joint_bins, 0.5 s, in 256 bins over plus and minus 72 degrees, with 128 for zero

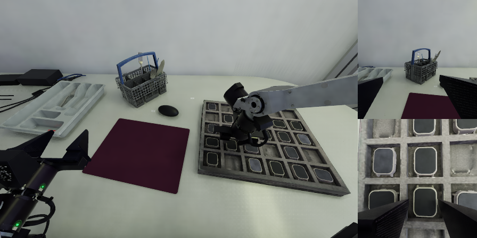R joints 22 100 58 -35 7 30, 321 -187 49, 21 -4 -98, -16 -99 0, 46. L joints 3 0 0 -1 1 -1, 241 296 202, 100 1 -4, 1 -100 2, 88. Camera 32 8 481, 69 1 -73, 1 -100 -1

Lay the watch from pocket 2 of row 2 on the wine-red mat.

128 130 127 131 128 128 81 128 128 128 128 128 128 255
